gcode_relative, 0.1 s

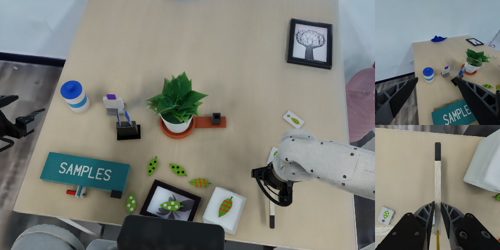R 313 -233 69, 3 -2 -100, -7 100 -2, 12. L 356 415 285, 77 -29 -57, -34 -94 1, 80. Camera 20 -25 988, 43 6 -90, 13 -99 0

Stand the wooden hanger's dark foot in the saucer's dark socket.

T1 G91 G1 X8.1 Y5.6 Z8.7 A-0.1 B-3.3 C1.4 S0.0
